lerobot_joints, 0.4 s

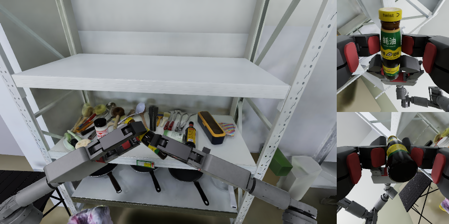R joints 125 -60 25 102 11 11 -95, 544 49 274, 39 91 18, 62 -12 -77, 17. L joints -87 -78 105 -102 58 -47 -135, 580 80 296, 42 -85 33, -67 -4 74, 23. Torso joints 434. Base. Camera 130 0 623, 87 0 -50, 0 -100 1
{"right_j1.pos": 124.5, "right_j2.pos": -60.3, "right_j3.pos": 24.8, "right_j4.pos": 102.3, "right_j5.pos": 10.6, "right_j6.pos": 10.8, "right_j7.pos": -95.5, "right_grip.pos": 16, "left_j1.pos": -87.3, "left_j2.pos": -77.7, "left_j3.pos": 104.8, "left_j4.pos": -101.7, "left_j5.pos": 58.2, "left_j6.pos": -47.4, "left_j7.pos": -134.9, "left_grip.pos": 22, "t1.pos": 434.1, "forward.pos": 0.0, "left.pos": 0.0, "turn_left.pos": 0.0}

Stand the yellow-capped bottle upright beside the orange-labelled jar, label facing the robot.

{"right_j1.pos": 124.5, "right_j2.pos": -60.3, "right_j3.pos": 25.0, "right_j4.pos": 102.5, "right_j5.pos": 10.6, "right_j6.pos": 10.5, "right_j7.pos": -95.4, "right_grip.pos": 89, "left_j1.pos": -87.3, "left_j2.pos": -77.7, "left_j3.pos": 104.6, "left_j4.pos": -101.8, "left_j5.pos": 58.2, "left_j6.pos": -47.5, "left_j7.pos": -135.5, "left_grip.pos": 4, "t1.pos": 434.1, "forward.pos": 0.0, "left.pos": 0.0, "turn_left.pos": 0.0}
